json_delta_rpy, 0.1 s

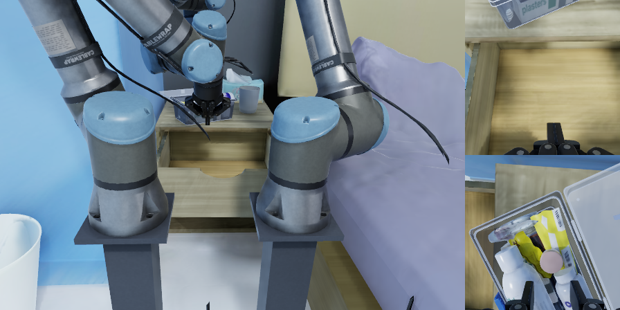R 640 48 139, -5 -2 -100, 99 9 -5, 37. L 359 10 82, 50 0 -86, 0 -100 0, 0. Camera -564 15 376, 91 -8 -40, -7 -100 4

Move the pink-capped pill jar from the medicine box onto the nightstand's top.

{"right": {"position": {"x": -0.4, "y": 0.0, "z": -0.2}, "rotation": {"roll": 0.1, "pitch": -0.1, "yaw": -0.3}}, "left": {"grip": 0.00}}
